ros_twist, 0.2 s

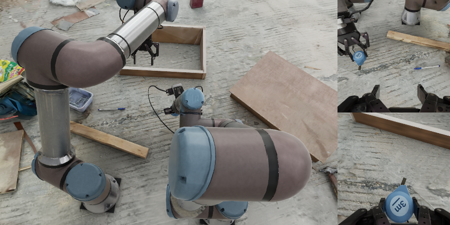R 402 -29 74, 39 19 -90, 45 -89 1, 54. L 550 142 211, -50 -2 -87, -4 100 0, 75. Camera -141 -34 920, 53 4 -85, 11 -99 3

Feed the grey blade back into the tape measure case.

right_twist: {linear: {x: 0.067, y: -0.062, z: 0.015}, angular: {x: 0.00, y: 0.01, z: -0.31}}
right_gripper: {position: 0.014}
left_twist: {linear: {x: 0.000, y: 0.000, z: 0.000}, angular: {x: 0.00, y: 0.00, z: 0.00}}
left_gripper: {position: 0.076}
